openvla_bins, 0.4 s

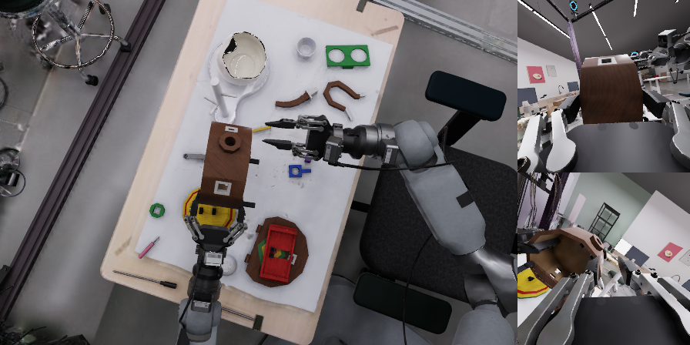R 21 -80 768, -99 -10 -5, 12 -89 -45, 35. L -82 45 825, 18 -97 -18, 98 16 13, 88. Camera 1037, 1 -13 -99

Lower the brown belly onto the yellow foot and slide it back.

122 128 129 128 128 128 89 126 128 128 128 136 126 123
